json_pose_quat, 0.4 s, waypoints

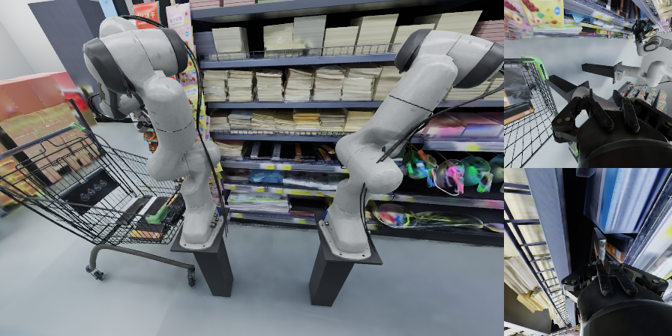R 463 -393 95, 94 24 -26, -25 -6 -97, 10. L 216 421 284, -18 -71 -68, -15 -67 73, 51. Camera -526 -7 689, 80 11 -58, 10 -99 -6
{"right": {"position": [0.463, -0.393, 0.095], "rotation": [0.483, -0.627, 0.485, -0.373], "gripper": 0.010}, "left": {"position": [0.216, 0.421, 0.284], "rotation": [0.395, 0.911, -0.106, -0.050], "gripper": 0.051}}

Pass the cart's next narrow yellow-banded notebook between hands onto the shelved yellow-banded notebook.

{"right": {"position": [0.487, -0.380, 0.083], "rotation": [0.459, -0.624, 0.509, -0.375], "gripper": 0.000}, "left": {"position": [0.200, 0.489, 0.284], "rotation": [0.327, 0.929, -0.167, -0.049], "gripper": 0.056}}
